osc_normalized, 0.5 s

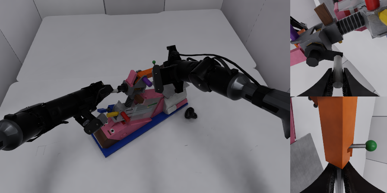R 502 -69 227, 75 30 -59, 57 15 81, 11. L 416 117 230, 68 -64 -37, 13 60 -79, 10. Camera 7 37 688, 63 -5 -77, -8 -100 0

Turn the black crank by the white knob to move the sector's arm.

[0.008, -0.011, 0.012, 0.107, -0.115, 0.064, 0.87, -0.004, -0.002, -0.001, -0.003, 0.001, -0.004, 1.00]
